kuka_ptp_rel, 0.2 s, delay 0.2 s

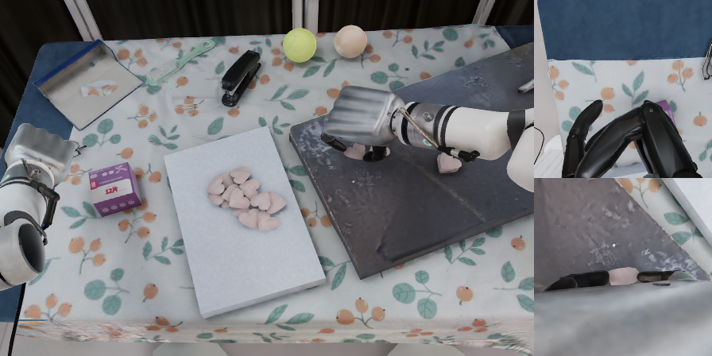R joints 78 -80 -12 -76 -80 37 -7, 458 -58 72, -7 4 -100, 43 90 1, 30, tips -13 96 121, -24 123 139, -27 82 85, -45 82 84, -55 84 62. L joints -74 -69 29 -117 3 74 50, 371 417 105, -13 11 -99, 99 -2 -13, 50, tips 31 88 123, 48 129 135, 39 81 78, 58 80 75, 65 81 53. Camera 21 16 740, 50 8 -86, 4 -100 -7

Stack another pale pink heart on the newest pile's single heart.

R: PTP_REL {A1 -1.10, A2 -1.41, A3 -1.64, A4 5.15, A5 -4.25, A6 1.44, A7 5.87}
R: GRIP(13.3)
L: GRIP(55.5)
